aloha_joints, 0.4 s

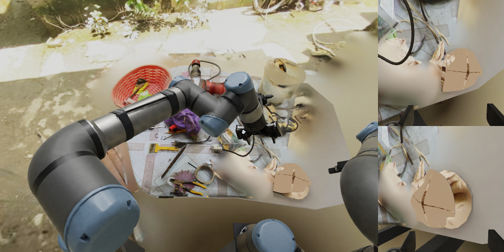R joints -140 -96 -111 -85 116 -43, 240 -616 155, 12 55 -83, -18 -81 -56, 86. L joints -132 -105 -91 -59 66 -34, 319 -307 265, -10 -46 -88, -18 -87 47, 87. Camera -105 -34 973, 57 0 -82, 3 -100 1
[-2.306, -1.833, -1.594, -1.027, 1.154, -0.590, 1.00, -2.441, -1.679, -1.946, -1.482, 2.022, -0.757, 0.98]

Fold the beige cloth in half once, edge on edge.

[-2.306, -1.833, -1.594, -1.027, 1.154, -0.590, 1.00, -2.444, -1.679, -1.939, -1.491, 2.023, -0.761, 1.00]
